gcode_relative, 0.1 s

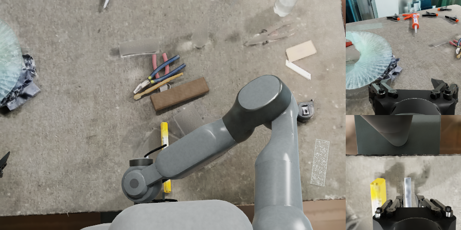R 201 45 13, 9 0 -100, 0 100 0, 27. L 298 442 215, 74 -32 -59, -40 -92 0, 89. Camera 112 -31 1311, 22 -1 -97, -6 -100 0

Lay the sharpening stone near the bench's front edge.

T1 G91 G1 X-0.3 Y-0.4 Z6.8 A0.0 B0.0 C0.0 S28.2
